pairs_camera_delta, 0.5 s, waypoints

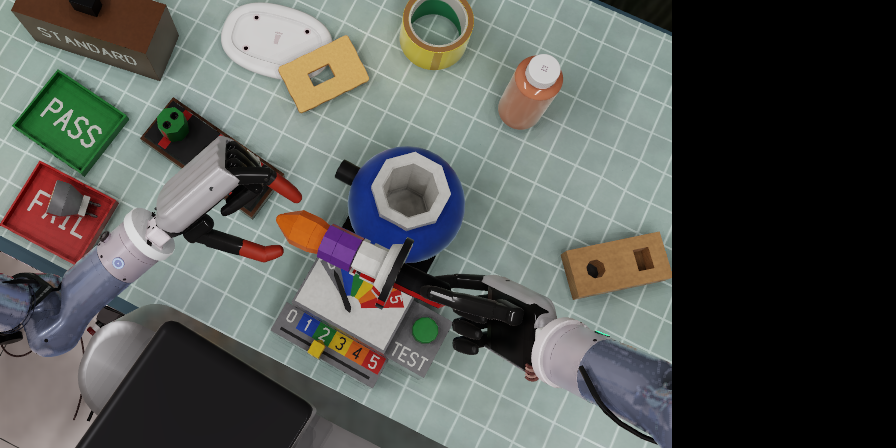R 91 64 822, -90 -42 10, 17 -14 97, 25, tips -13 72 144, -28 112 142, -27 76 81, -46 83 80, -63 89 75. L -56 -3 843, 90 41 -15, 31 -84 -44, 54, tips 14 56 146, 28 126 143, 26 80 79, 43 81 74, 61 89 69. Camera 1109, 0 -22 -98

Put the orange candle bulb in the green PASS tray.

R: position x=+0 y=+0 z=+0 grip=-25 thumb thumb_x=+0 thumb_y=+0 thumb_z=+0 index index_x=+0 index_y=+0 index_z=+0 | L: position x=+16 y=+7 z=-2 rotation rx=-0.3 ry=+0.0 rz=+0.1 grip=+4 thumb thumb_x=+0 thumb_y=+0 thumb_z=+0
